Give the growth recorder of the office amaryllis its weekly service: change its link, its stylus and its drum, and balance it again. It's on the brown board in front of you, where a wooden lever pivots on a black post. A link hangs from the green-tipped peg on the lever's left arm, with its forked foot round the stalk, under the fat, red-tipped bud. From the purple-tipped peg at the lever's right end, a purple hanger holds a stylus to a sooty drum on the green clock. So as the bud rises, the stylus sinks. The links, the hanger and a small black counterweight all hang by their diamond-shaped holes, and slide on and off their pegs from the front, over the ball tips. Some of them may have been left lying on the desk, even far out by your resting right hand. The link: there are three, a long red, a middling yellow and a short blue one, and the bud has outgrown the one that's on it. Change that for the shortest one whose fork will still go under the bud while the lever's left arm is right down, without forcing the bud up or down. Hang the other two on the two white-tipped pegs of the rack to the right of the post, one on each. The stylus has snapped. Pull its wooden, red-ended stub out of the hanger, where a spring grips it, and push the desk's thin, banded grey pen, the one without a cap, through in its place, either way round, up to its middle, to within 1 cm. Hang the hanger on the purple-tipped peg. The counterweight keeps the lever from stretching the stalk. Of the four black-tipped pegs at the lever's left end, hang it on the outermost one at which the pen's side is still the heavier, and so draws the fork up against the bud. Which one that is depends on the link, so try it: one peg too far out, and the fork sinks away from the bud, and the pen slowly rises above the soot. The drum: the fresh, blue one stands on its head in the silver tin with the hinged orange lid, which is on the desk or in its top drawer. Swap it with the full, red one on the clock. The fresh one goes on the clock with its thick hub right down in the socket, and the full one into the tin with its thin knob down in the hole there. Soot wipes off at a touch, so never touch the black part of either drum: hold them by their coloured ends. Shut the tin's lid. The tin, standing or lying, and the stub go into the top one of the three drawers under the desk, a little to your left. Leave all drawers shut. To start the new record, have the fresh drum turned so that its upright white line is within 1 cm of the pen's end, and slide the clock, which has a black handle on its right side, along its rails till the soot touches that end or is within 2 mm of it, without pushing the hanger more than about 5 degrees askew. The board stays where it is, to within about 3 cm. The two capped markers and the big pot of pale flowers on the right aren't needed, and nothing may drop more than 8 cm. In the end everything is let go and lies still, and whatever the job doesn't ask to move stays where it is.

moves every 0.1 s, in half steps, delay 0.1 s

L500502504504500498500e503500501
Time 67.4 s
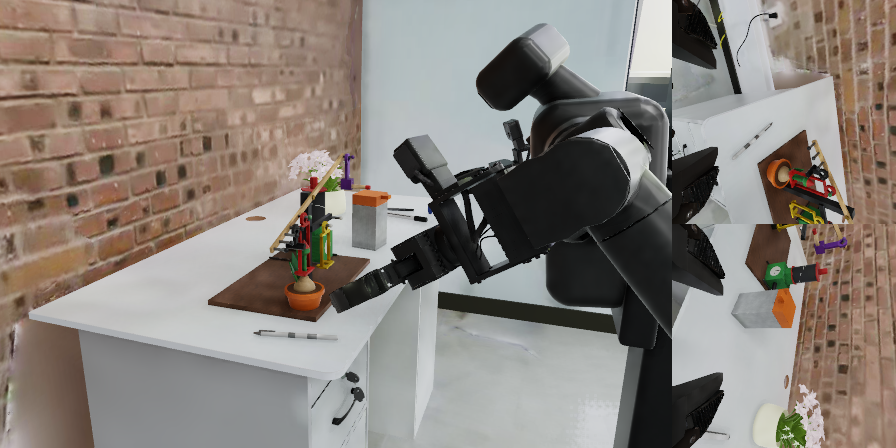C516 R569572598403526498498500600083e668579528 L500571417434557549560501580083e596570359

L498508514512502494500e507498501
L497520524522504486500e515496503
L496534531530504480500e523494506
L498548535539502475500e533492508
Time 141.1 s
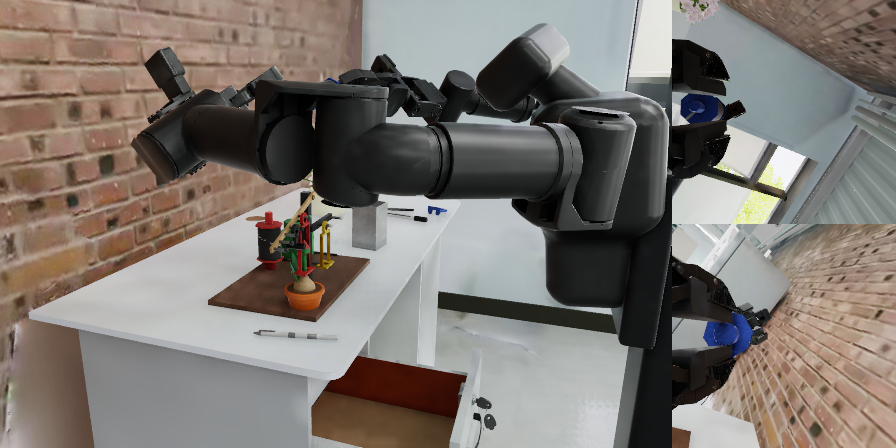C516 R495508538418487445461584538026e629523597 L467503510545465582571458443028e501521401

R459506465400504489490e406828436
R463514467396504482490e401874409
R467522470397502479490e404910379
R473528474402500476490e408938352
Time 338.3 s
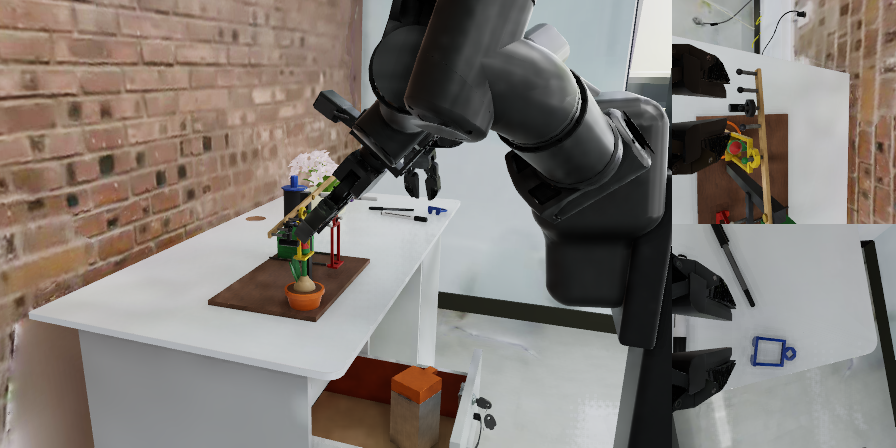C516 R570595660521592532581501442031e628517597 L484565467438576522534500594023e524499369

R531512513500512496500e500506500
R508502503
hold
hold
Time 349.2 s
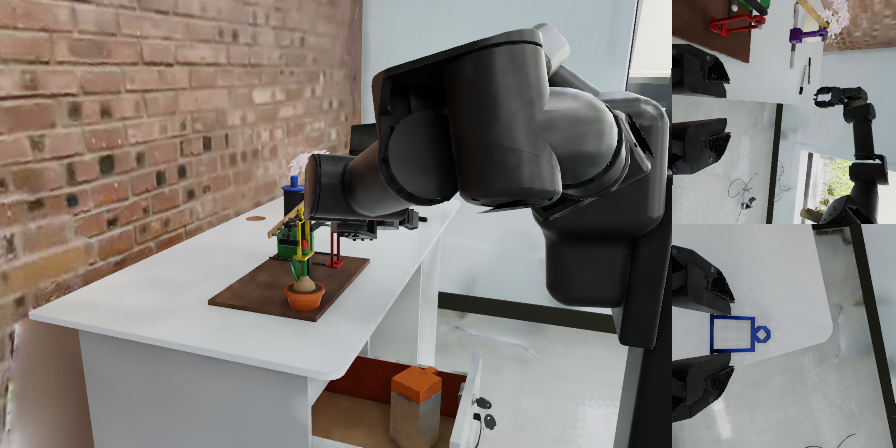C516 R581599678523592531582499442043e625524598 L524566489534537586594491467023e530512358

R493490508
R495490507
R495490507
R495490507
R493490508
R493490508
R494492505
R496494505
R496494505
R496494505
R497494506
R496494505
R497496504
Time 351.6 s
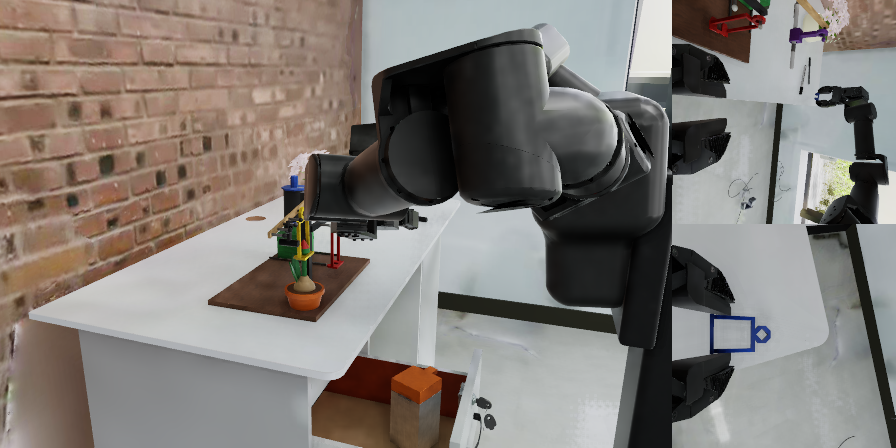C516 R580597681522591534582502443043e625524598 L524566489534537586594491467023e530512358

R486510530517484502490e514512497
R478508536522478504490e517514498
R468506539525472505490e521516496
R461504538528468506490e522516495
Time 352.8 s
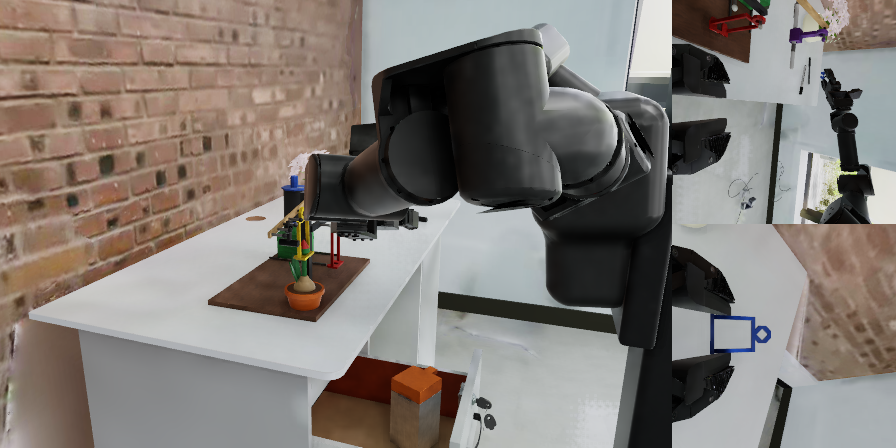C516 R544589690451547574587527540043e641535593 L524566489534537586594491467023e530512358

R422484401527438504490e536518482
R432490386523438501490e536518482
R446494377520440499490e535516480
R457498374517442498490e533514481
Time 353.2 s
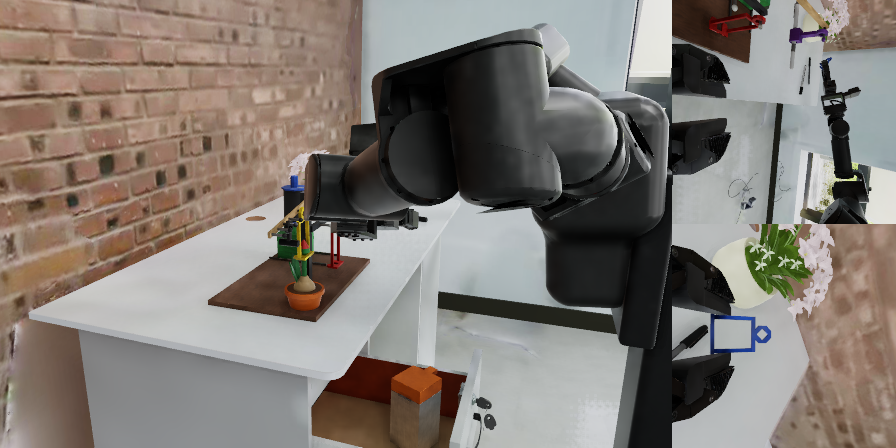C516 R529586667421534551559516579043e649539589 L524566489534537586594491467023e530512358

R469504374517446498490e530512480
R483510380516450496490e528512481
R493514386512454494490e525510483
R500514401510462493490e521508485
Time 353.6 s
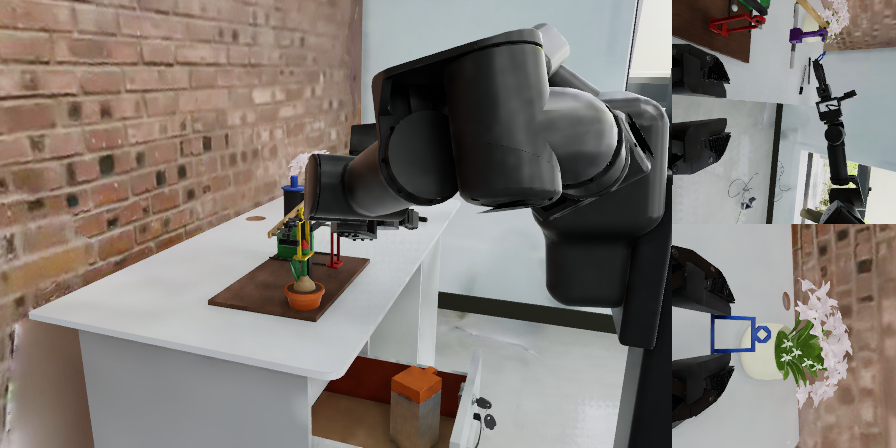C516 R525588642408533522525504597043e654541585 L524566489534537586594491467023e530512358

R504514417510468493490e518506486
R508514433508474494490e514504488
R508512451504480495490e512504492
R505508470502488499490e506502495
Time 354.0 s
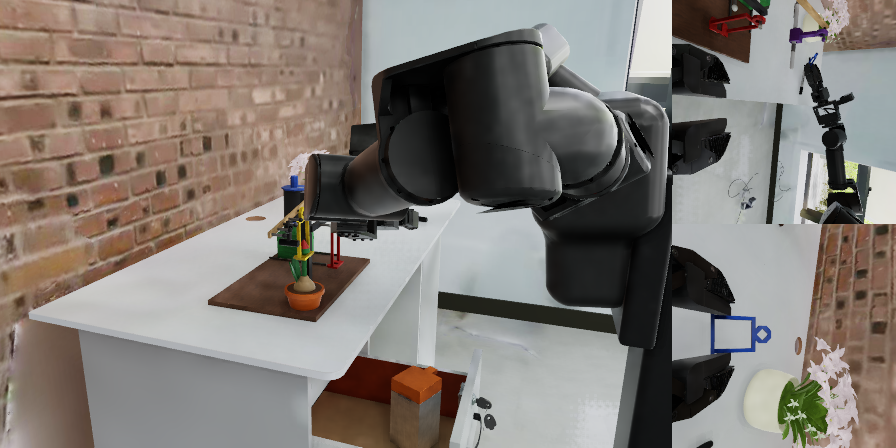C516 R526590628407536506505497600043e657542583 L524566489534537586594491467023e530512358

R501502488e504500498
R501502493
R502504495
R500502496
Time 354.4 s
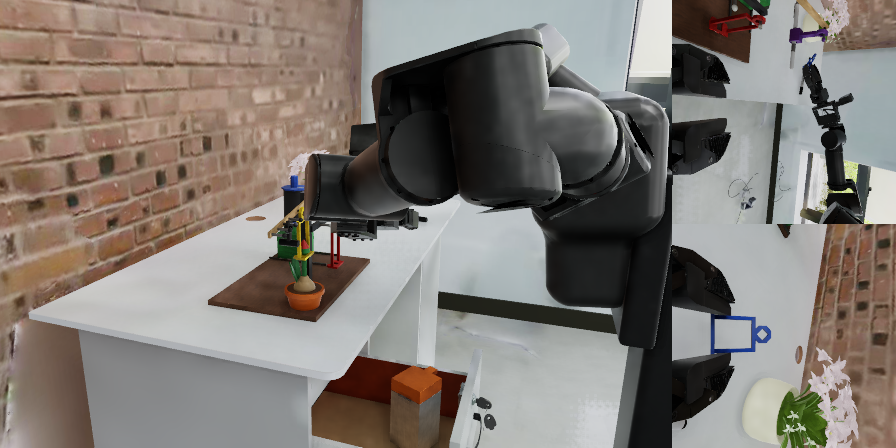C516 R527591627407536505504496600043e658543583 L524566489534537586594491467023e530512358

R500502496
R500502496
R500502496
R500502496
R500502496
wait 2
R489496483500496500490e496496505
R459490438501482502490e481486516
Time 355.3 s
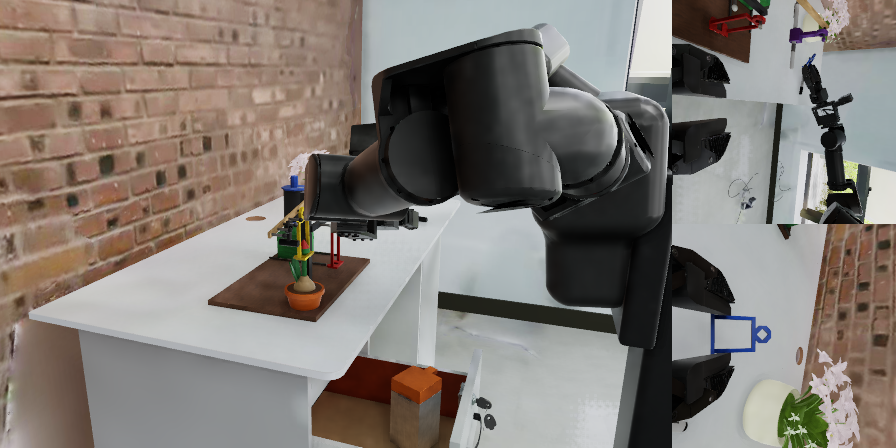C516 R526591626407536504503497600043e656541584 L524566489534537586594491467023e530512358

R423480373503462505490e458474533
R408478304500444509490e437466544
R418482250496432509490e419462548
R447488214491424509490e404462545
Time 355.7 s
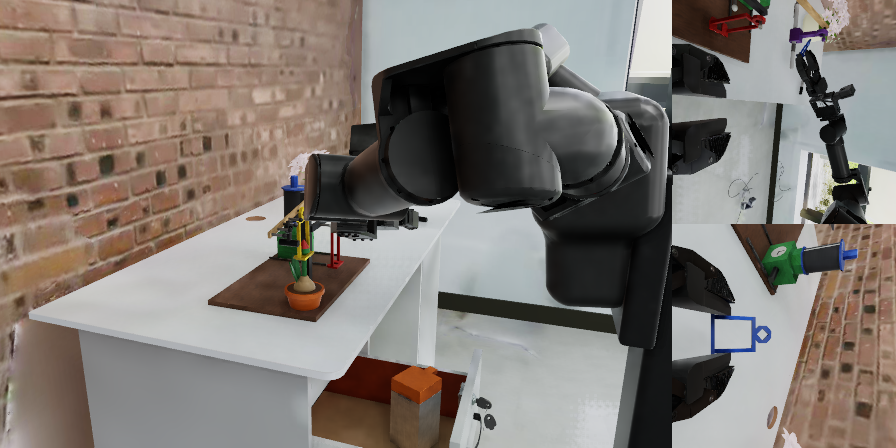C516 R509586589410530469466495594043e644536591 L524566489534537586594491467023e530512358

R487490196486420507490e392466540
R532490200480422506490e388472531
R567482224475426504490e387478520
R592478268473434500490e395482511
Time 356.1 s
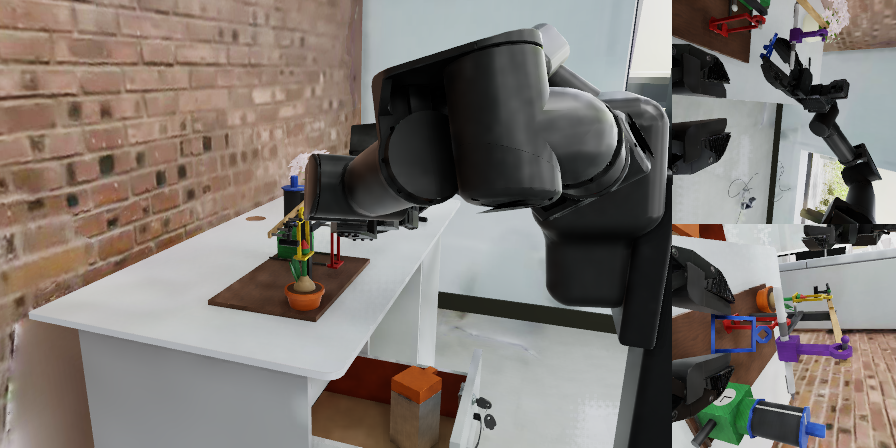C516 R513582527441518422421502561043e623530597 L524566489534537586594491467023e530512358

R592474320474448498490e410490504
R581480373480462497490e432496499
R551488429487478497490e461498498
R520496474495492498490e484500499
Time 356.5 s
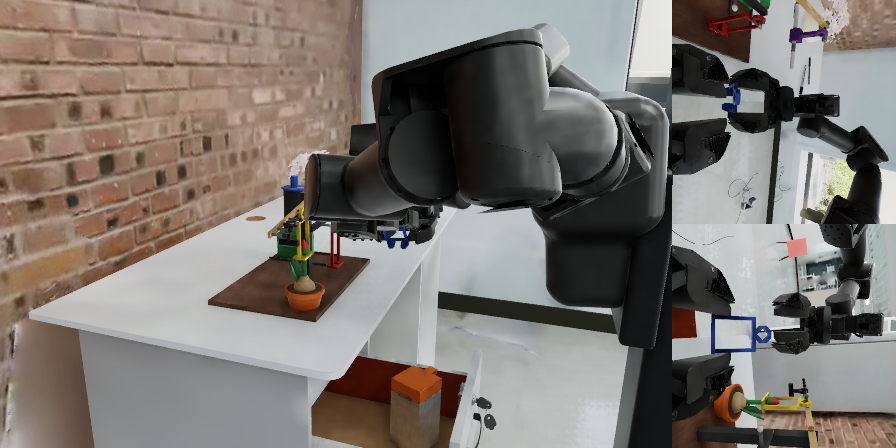C516 R529577499466506406407510534043e609528598 L524566489534537586594491467023e530512358

R503500496
hold
hold
hold
L503502505500500500511
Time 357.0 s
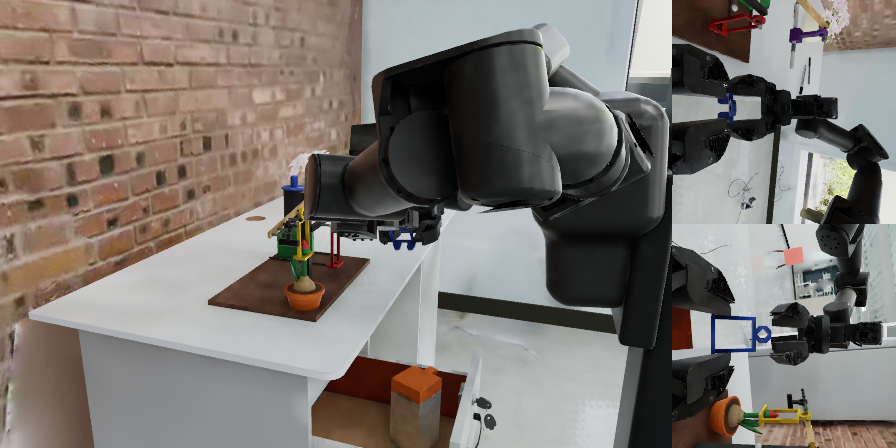C516 R529577498467505406406510534043e607528598 L524566489534537586594491467023e529512358

L503504510500502500511
L506504511498502501509
L503504510
L503502510
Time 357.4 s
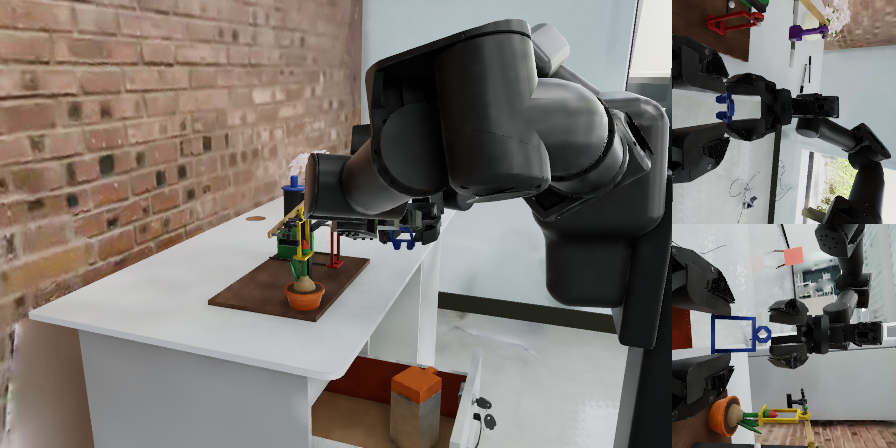C516 R529577498467505406406510534043e607528598 L525566491535538586594491466034e528510360

L505504509
L505504509
L503502505
L503502505
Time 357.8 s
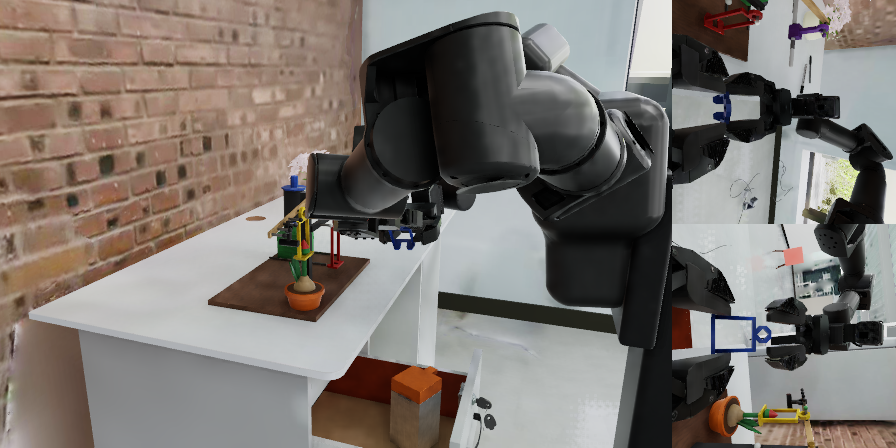C516 R529577498467505406406510534043e607528598 L525567492535538586594491466034e526509362

L504504507
L505504509
L505504509500502500500
L505504509
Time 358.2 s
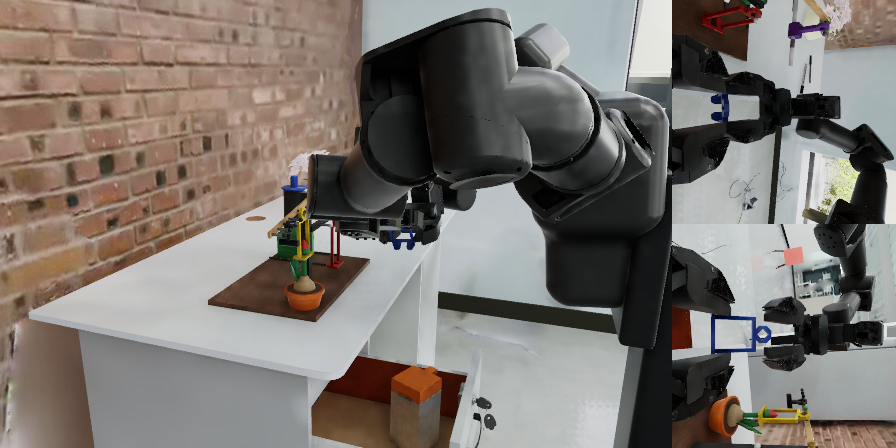C516 R529577498467505406406510534043e607528598 L526567494535538586593491465034e525508363

L502504508
L501504506
L500502504500500500466
L499502503498498501466
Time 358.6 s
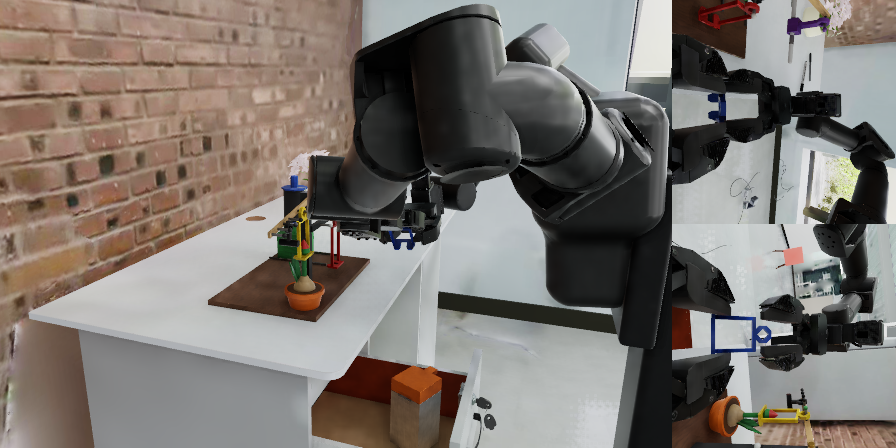C516 R529577498467505406406510534043e607528598 L527568495536538585593491465026e524507365

L498500501500498500475
L500500500500500500479
L500500500500500500479
L500500500500500500479
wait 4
R500500500500500500540
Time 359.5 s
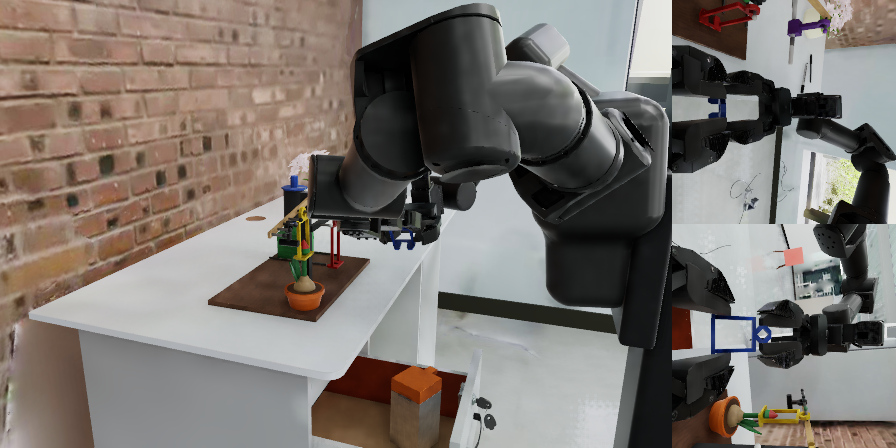C516 R529577498467505406406510534043e607528598 L526568495535539585594492466022e524507365

R500500500500500500540
R502500499500500500536
R502500499500498500520
R504500498500498500507
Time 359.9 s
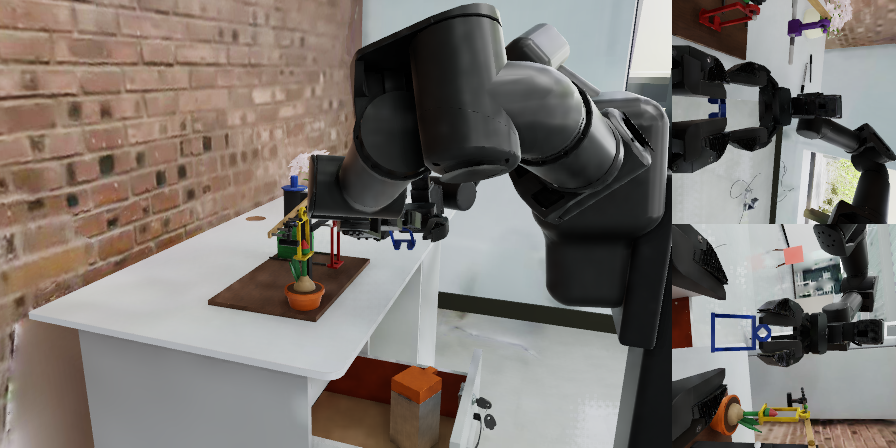C516 R529577498466505406407510534081e607528598 L526568495535539585594492466022e524507365

hold
hold
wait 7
R501500502e509502500
R502496508504502498500e530508502
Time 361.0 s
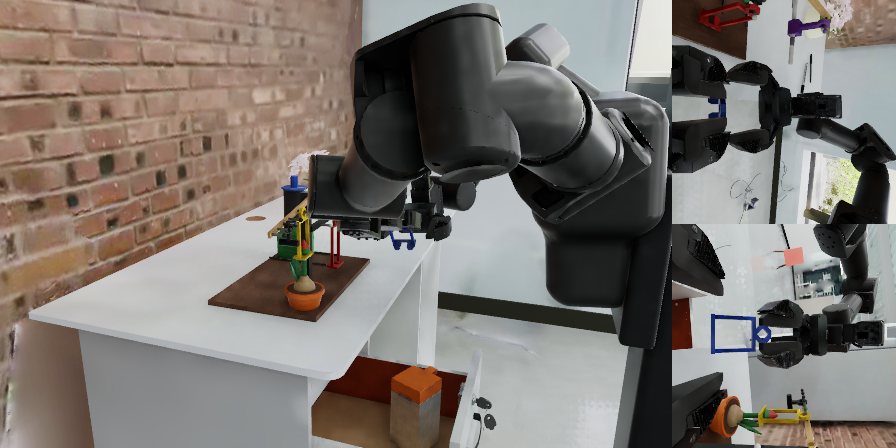C516 R529577499467505406406510533082e610528598 L526568495535539585594492466022e524507365

R506492515507506496500e560512503
R510488524510508497500e582516498
R514492536513510495500e597516492
R516498548519514493500e603510485
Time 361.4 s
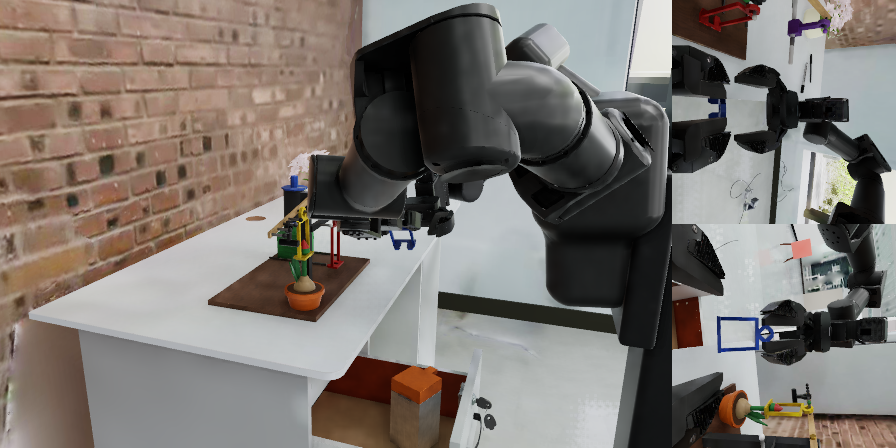C516 R531577504462514409409511540082e624530597 L526568495535539585594492466022e524507365

R521504554522514491500e601504477
R524508555522514491500e588498475
R522508547519512493500e569496476
R515506528512506496500e541496483
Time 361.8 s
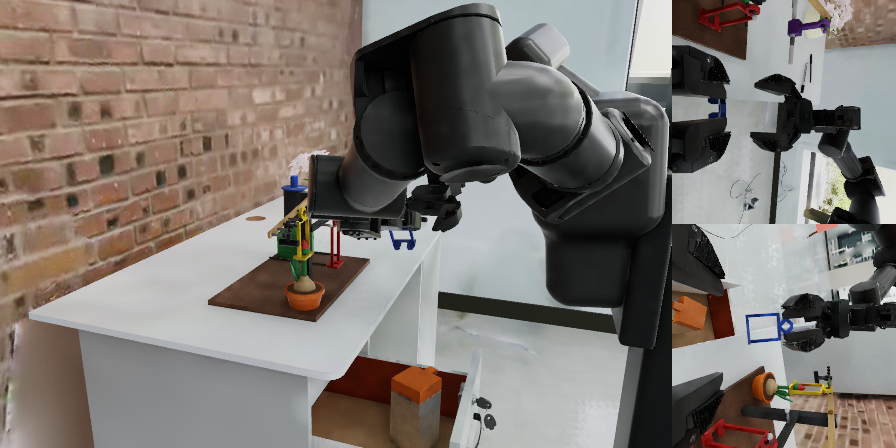C516 R536579516455531416414510550082e641531594 L526568495535539585594492466022e524507365

R507502510e515498494
hold
hold
hold
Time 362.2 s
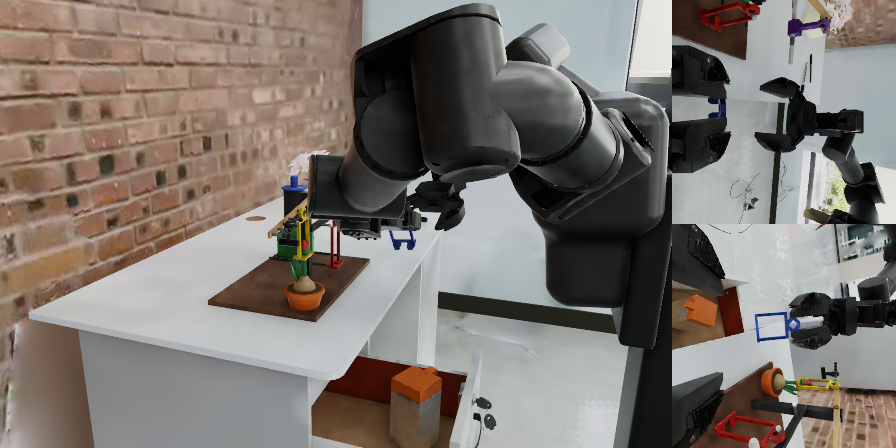C516 R536579517454532417414509551082e645531592 L526568495535539585594492466022e524507365

hold
R497500511504502498500e504498498
R491494539512506496500e514496493
R485482575519510497500e528494488
R485466607525516496500e537492481
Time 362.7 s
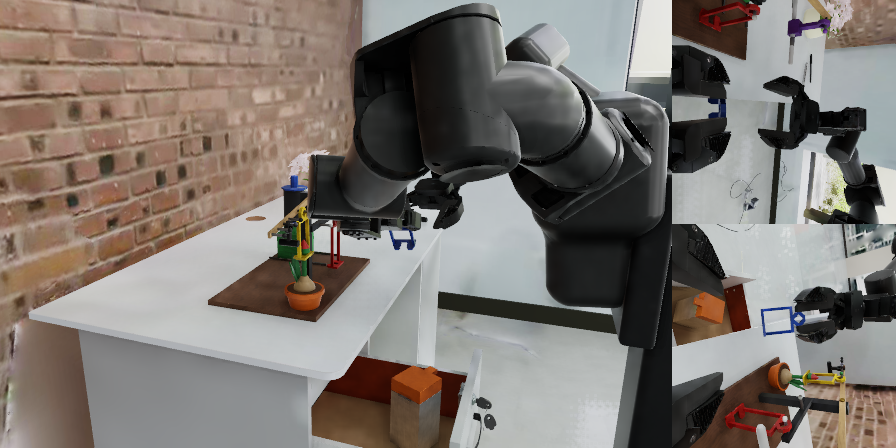C516 R536578524453540421416508554082e648530590 L526568495535539585594492466022e524507365

R490452629528524492500e546492476
R504436635528528492500e548494471
R519430628523528493500e547496469
R529430609517528494500e542498472
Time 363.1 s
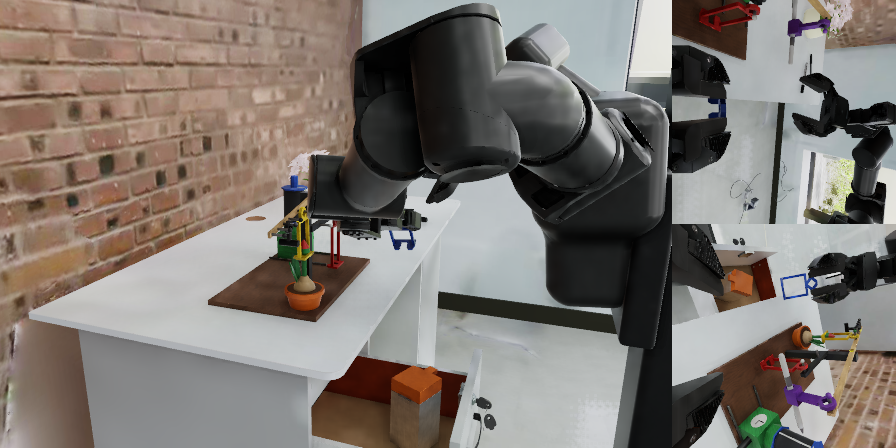C516 R538568550444557440428503569082e657529585 L526568495535539585594492466022e524507365

R532440583512524496500e535498475
R521460550508514498500e521500485
R506482520503506501500e506500495
R500494504
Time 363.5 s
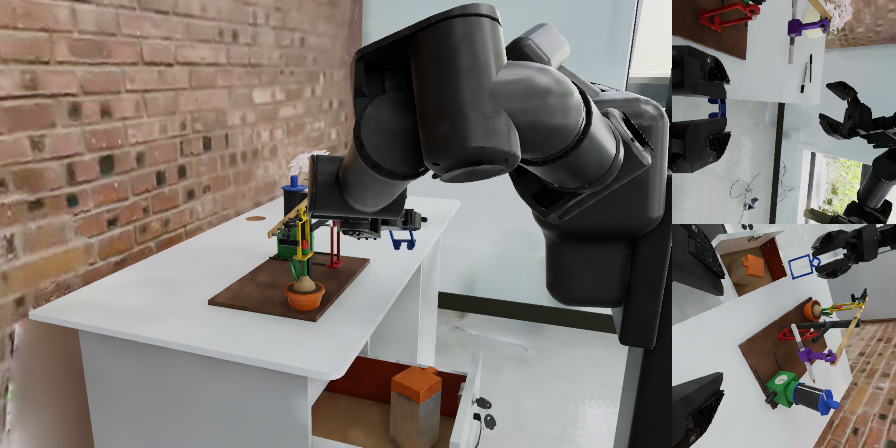C516 R542560561440562450436500577082e662528581 L526568495535539585594492466022e524507365

hold
hold
hold
L498498505e499498503
L492490515501492497490e496496505
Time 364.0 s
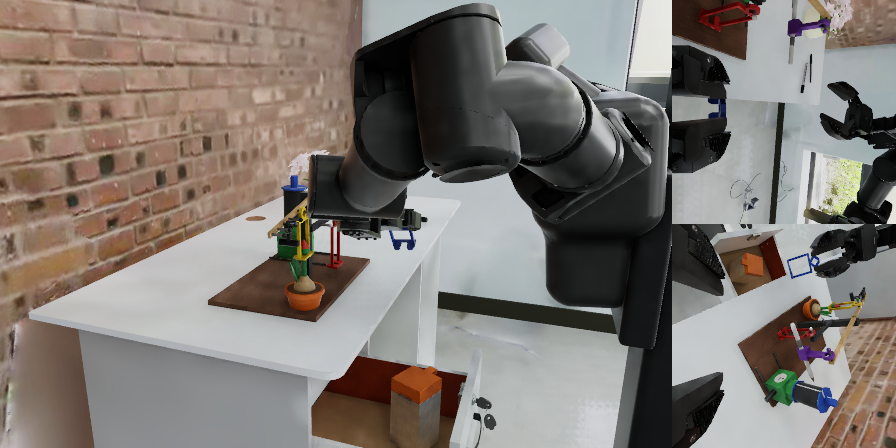C516 R542560562439561450436500577082e662529581 L527568495535538585593491465022e523507365

L481478528503482494490e495494507
L477470539505478493490e492492511
L470466547503472492490e489490514
L468466548501468488490e487490518
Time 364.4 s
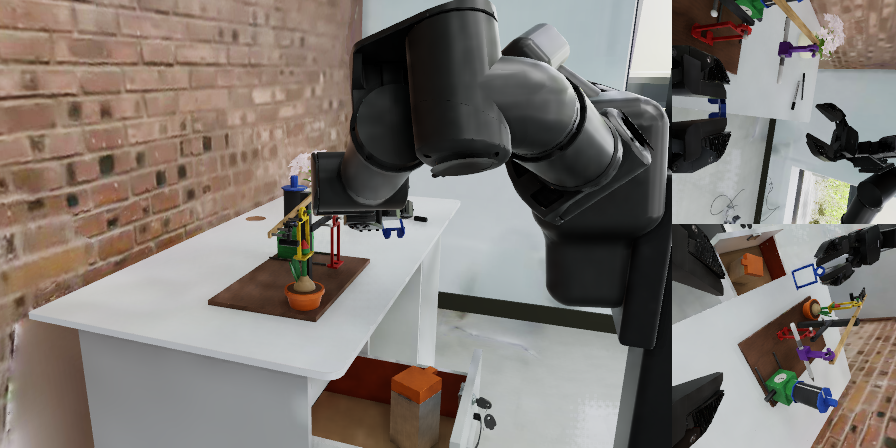C516 R542560562439561450436500577082e662529581 L520563503521535591598487483022e522505367

L470470547499466485490e486488521
L469480541495462482490e485488523
L475490533491462482490e486488525
L481500524486464482490e484488526
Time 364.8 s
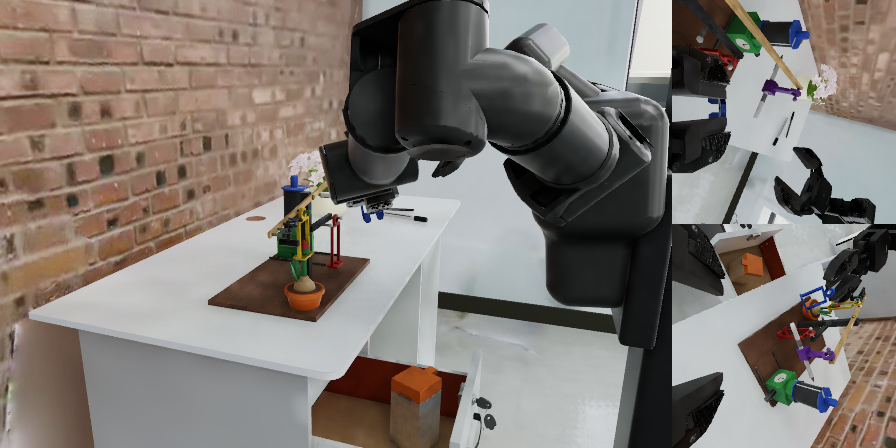C516 R542560562439561450436500577082e662529581 L512558511498537593596475512022e519503372

L490512512482464482490e484488526
L500522500477466482490e484490526
L512530492475472482490e486490525
L516532483474476484490e488492524
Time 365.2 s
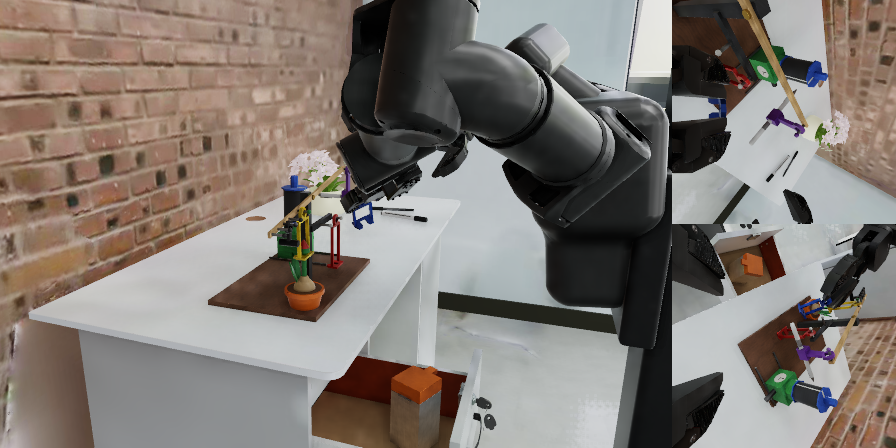C516 R542560562439561450436500577082e662529581 L510563511481553582585467541022e516500377

L521534476473480487490e489494522
L525530474477484490490e490494519
L526526476480488492490e492496515
L521520480484490495490e493498513
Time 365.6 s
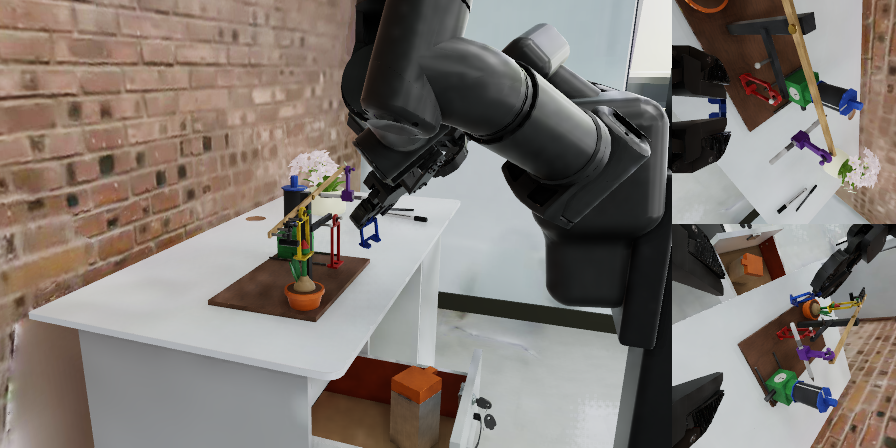C516 R542560562439561450436500577082e662529581 L514570505475569568576470558022e514499381

L514510488491496496490e495498507
L507502496e498500501
hold
hold
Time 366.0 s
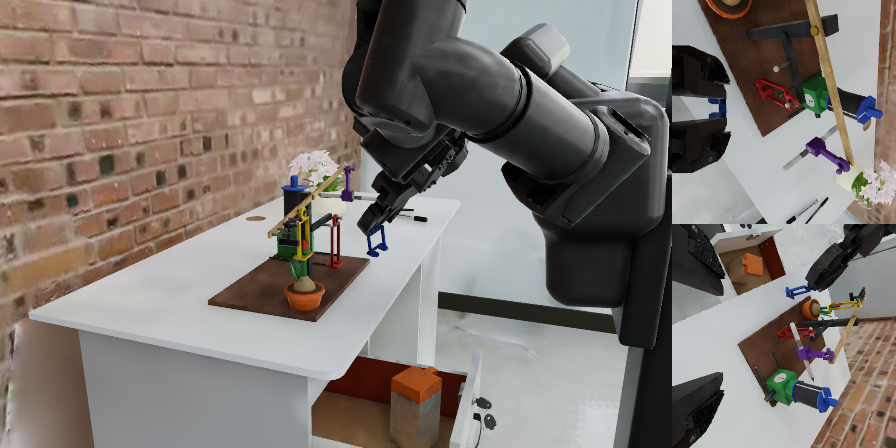C516 R542560562439561450436500577082e662529581 L516571504475572565574471560022e513499382

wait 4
L491502500498496501490e497498508
L469504505493486504490e490492528
L445504511486476507490e478486554
L436504515480468508490e473484575
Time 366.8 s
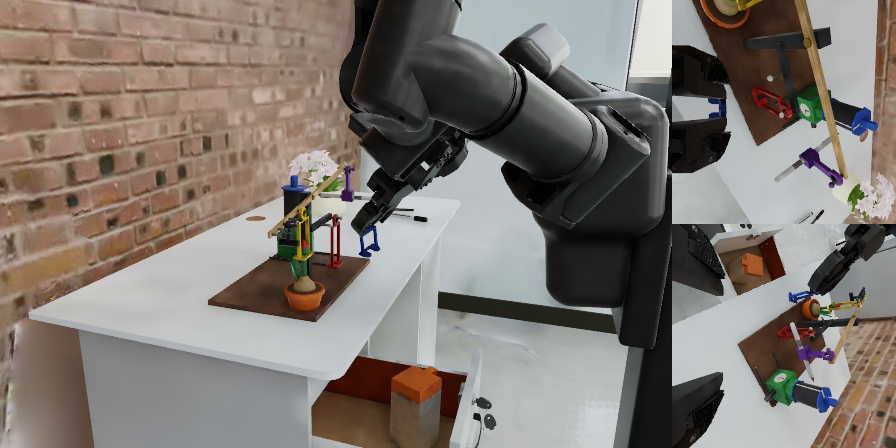C516 R542560562439561450436500577082e662529581 L509572504467575558568476569022e511498388

L438502516477462507490e473486591
L454502515476462506490e475490596
L471502513477464503490e481496593
L489502510479470499490e488500585
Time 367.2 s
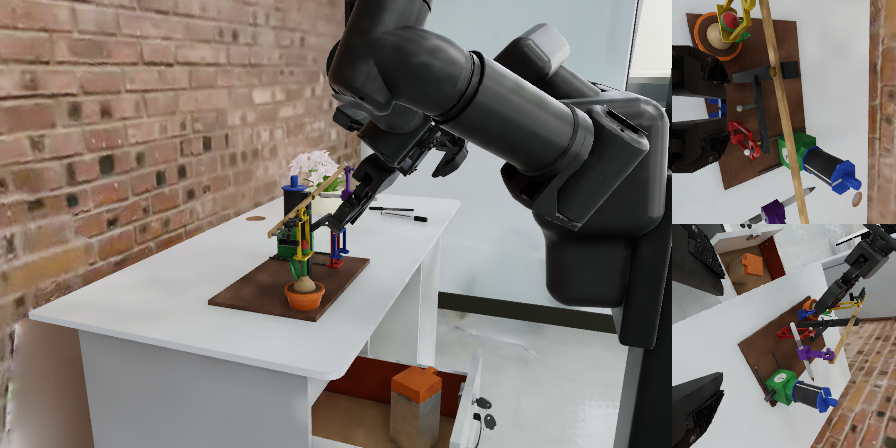C516 R542560562439561450436500577082e662529581 L498572506450581531545494589022e507495405

L502502508484476499490e492504567
L505502506490486498490e495504543
L507502505e498502517
hold
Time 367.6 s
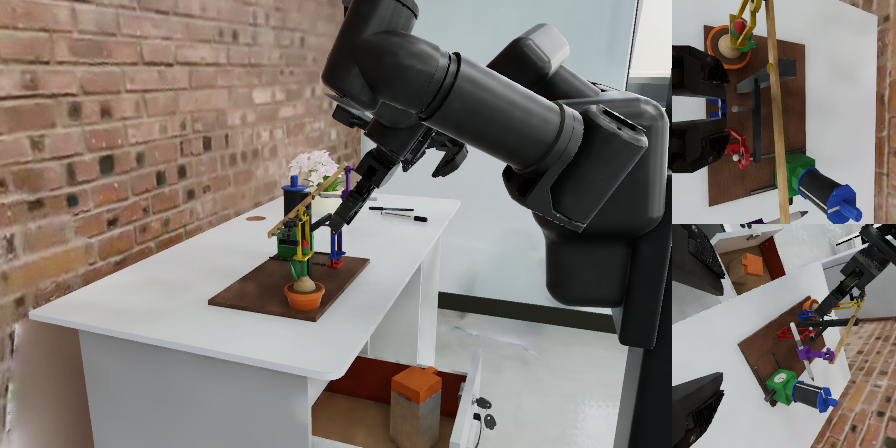C516 R542560562439561450436500577082e662529581 L498573507448584519535500594022e506496415

hold
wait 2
L496500502
L490500503
L491500505
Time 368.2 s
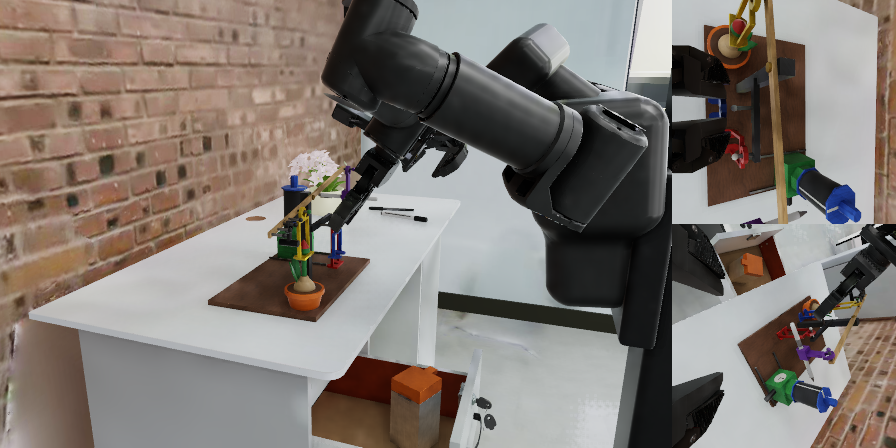C516 R542560562439561450436500577082e662529581 L497572507448584519535501594022e505496416

L491502505
L493502504499502498490
L492502502
L492500502
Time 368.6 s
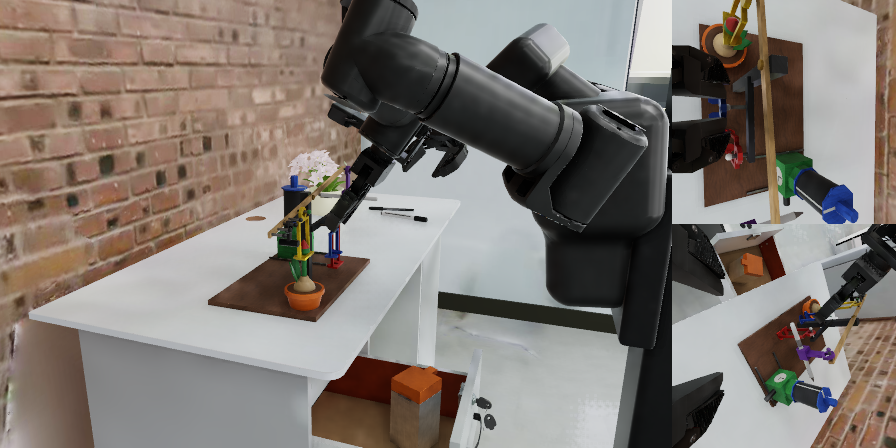C516 R542560562439561450436500577082e662529581 L496572508449584519535501593022e505496416

L492500502
L492502502
L494502501
L494502501
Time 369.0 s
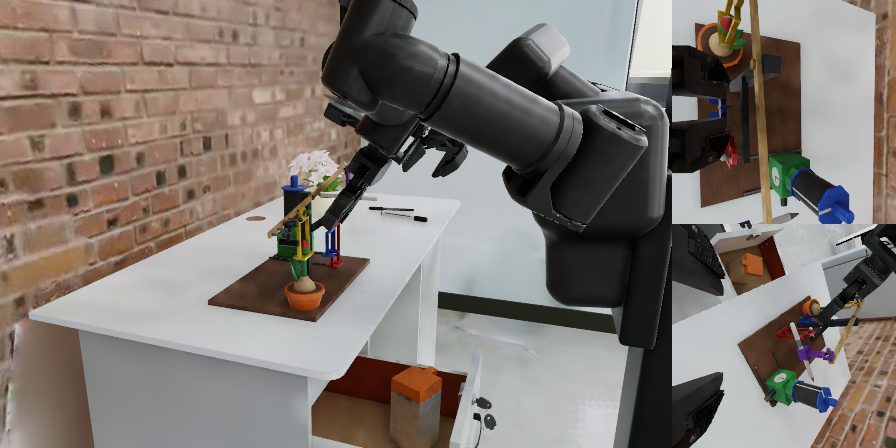C516 R542560562439561450436500577082e662529581 L494572508449584519535501594022e505496416

L492502502
L490502503
L490500503
L495500503
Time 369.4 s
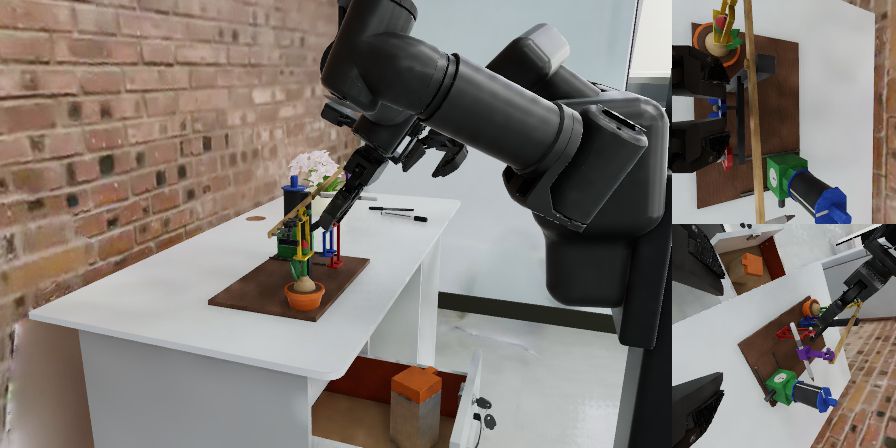C516 R542560562439561450436500577082e662529581 L493572509449584519535501594022e505496416

hold
hold
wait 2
L497506499
L496508500501500502490
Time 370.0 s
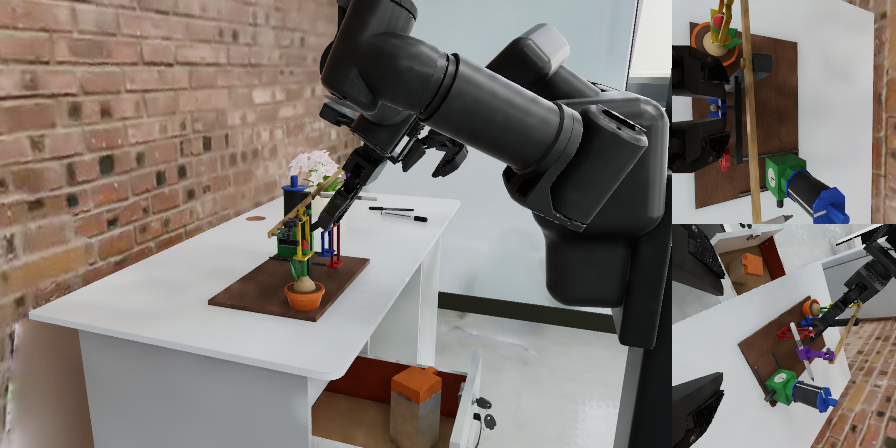C516 R542560562439561450436500577082e662529581 L492573509449584519535501593022e505496416

L497506499501498502514
L502502499500500500510
L504500498500500500508
hold
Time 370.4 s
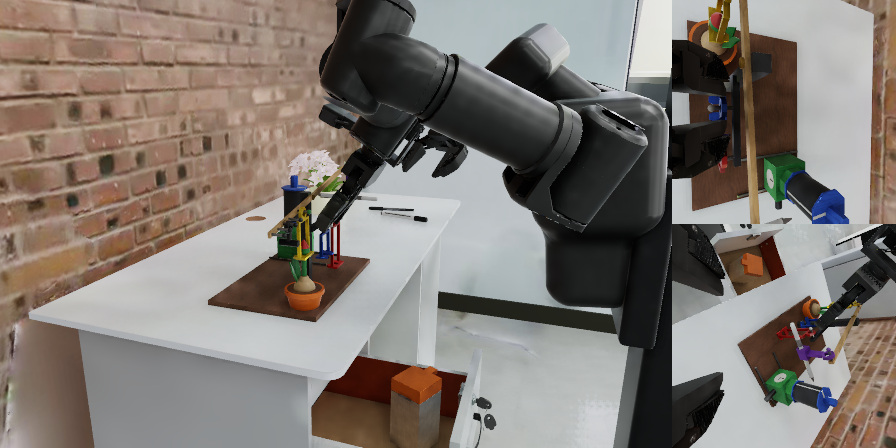C516 R542560562439561450436500577082e662529581 L492573509448583519535500594030e505497416

hold
hold
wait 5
L506490499e503496496
L516472496e505488493
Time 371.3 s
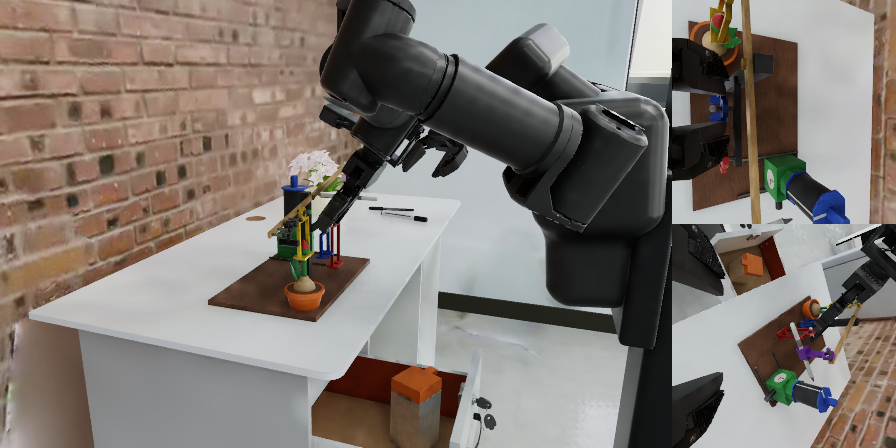C516 R542560562439561450436500577082e662529581 L492573509448584519535501594030e505496416

L518468495e506484490
L510480497e505490493
L504494498
hold
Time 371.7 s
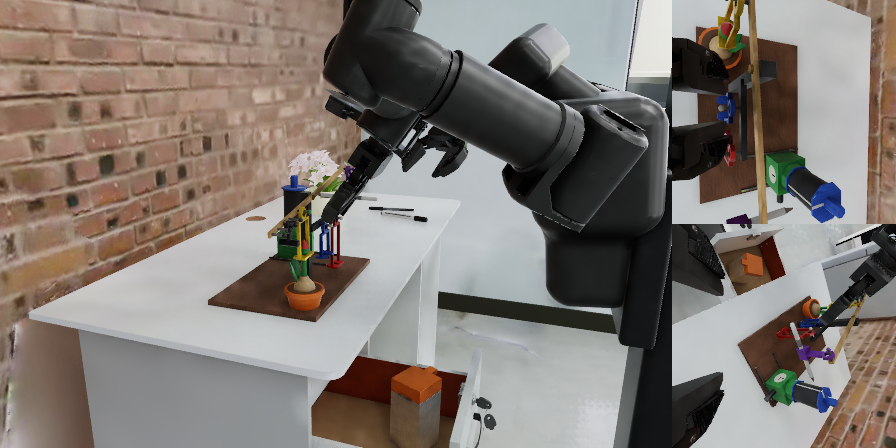C516 R542560562439561450436500577082e662529581 L495569508448583519535500594030e506495414

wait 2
L501500502502504499500e501500493
L505500502504514500500e501502475
L511502499508526503500e503504453
L523506493512538501500e505508432
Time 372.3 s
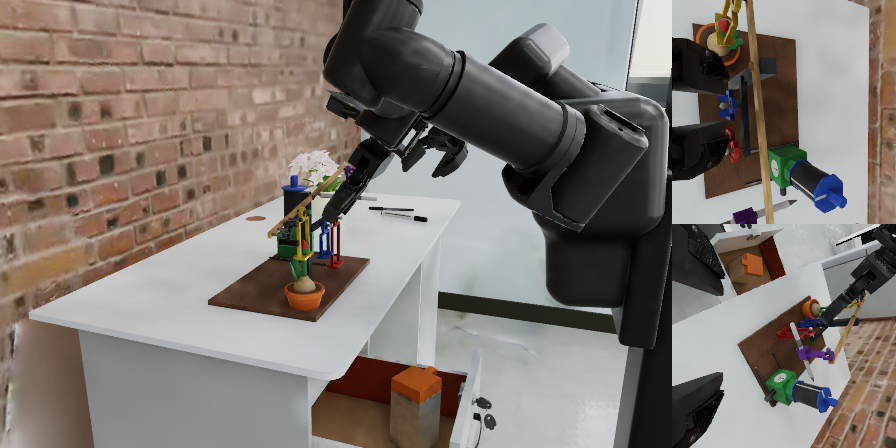C516 R542560562439561450436500577082e662529581 L496568509450582527544497590030e507495408

L544510484512548498500e510512414
L564514471512552496500e516518404
L586520458511556494500e525524399
L607528442509560491500e532530396
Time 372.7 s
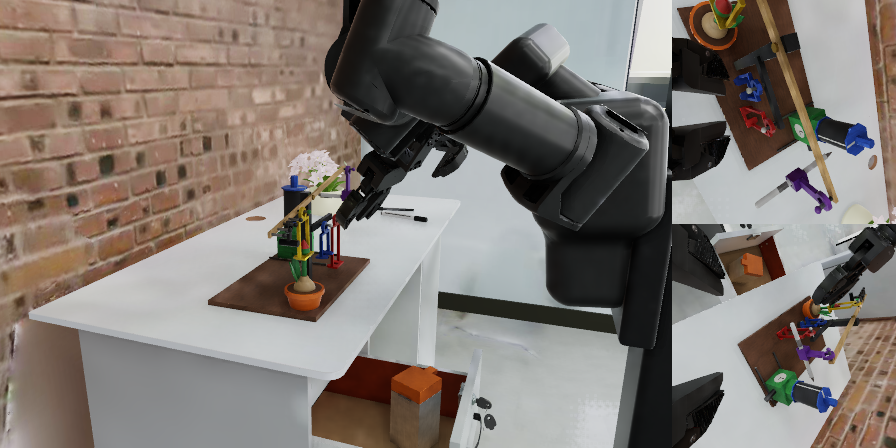C516 R542560562439561450437500577082e662529581 L510571504468579552575488565030e510499391

L622534426505560488500e538534399
L625536415501554488500e543538408
L623536412498550488500e542540420
L613534414497544486500e541540431
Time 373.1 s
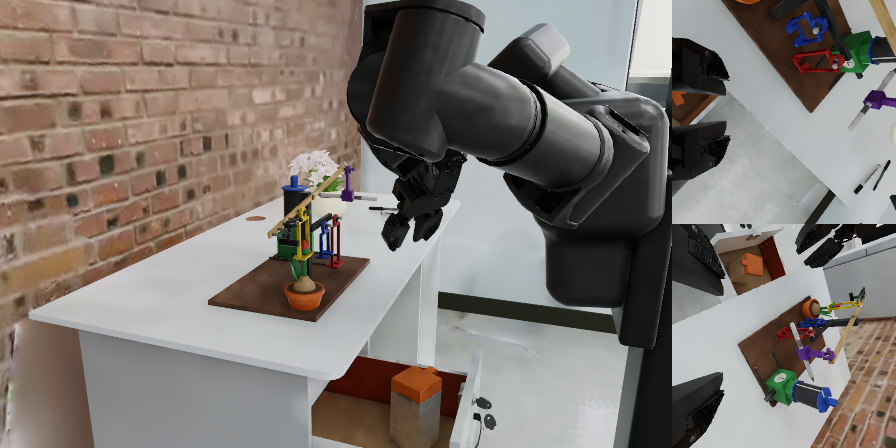C516 R542560562439561450437500577082e662529581 L537578488500580560594479528030e518506372

L593530423496534488500e539536444
L569522442498524492500e531528459
L542514465497514495500e519518476
L515506485499506498500e507506492
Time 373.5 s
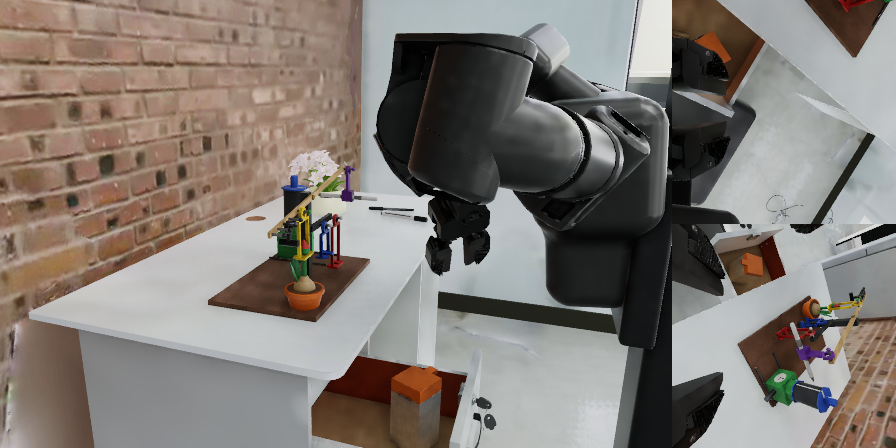C516 R542560562439561450437500577082e662529581 L552583475516581557596473510030e524512363

L503502496
hold
hold
hold
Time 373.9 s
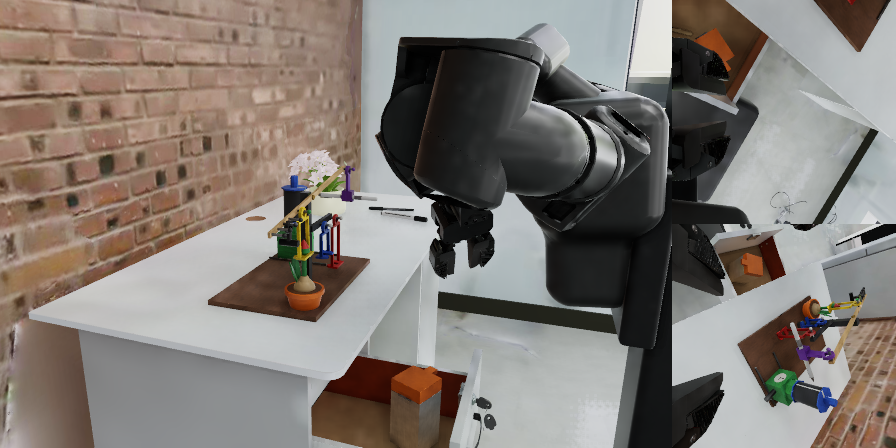C516 R542560562439561450437500577082e662529581 L552583475517580557596473510030e525513362

L503502501501498497500e500502500
L505506509503494489500e502516495
L506514515507488478500e505534488
L506524520511480469500e514550479
L506532520514474461500e526562471
